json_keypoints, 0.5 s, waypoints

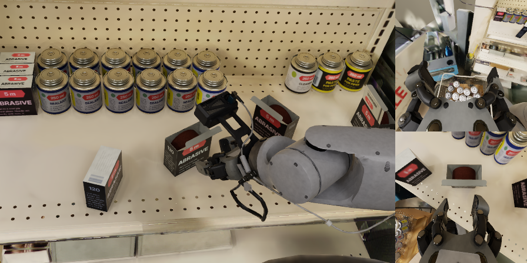R 406 -334 87, 73 -14 -66, -20 -98 -1, 57. L 360 444 180, 88 -38 -27, -40 -92 0, 121. Camera 145 136 706, 38 -59 -72, -78 -62 9
{"right": {"points": [318.4, -316.9, 166.3, 414.3, -296.5, 87.2, 398.6, -371.7, 86.1]}, "left": {"points": [253.7, 489.6, 213.1, 331.9, 379.3, 180.6, 387.5, 508.5, 180.2]}}

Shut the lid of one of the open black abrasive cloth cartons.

{"right": {"points": [356.6, -325.5, 190.0, 452.1, -309.7, 109.8, 435.0, -382.3, 110.0]}}
